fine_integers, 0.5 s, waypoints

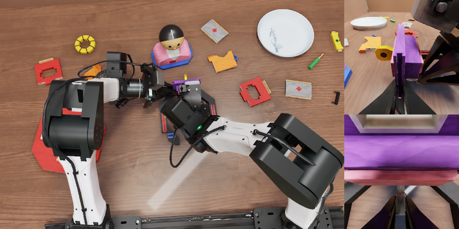R 348 1 16, 69 2 -72, 3 -100 0, 13. L 389 44 45, 2 -96 -26, -100 -3 1, 9. Camera 30 52 850, 33 0 -94, -6 -100 -2
34771,137,1592,-29101,-398,-11621,1321,38895,4396,4513,14260,-13832,10840,905

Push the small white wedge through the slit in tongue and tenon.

36873,168,1681,-29000,-492,-11796,0,38645,4265,4327,14253,-13693,10770,0
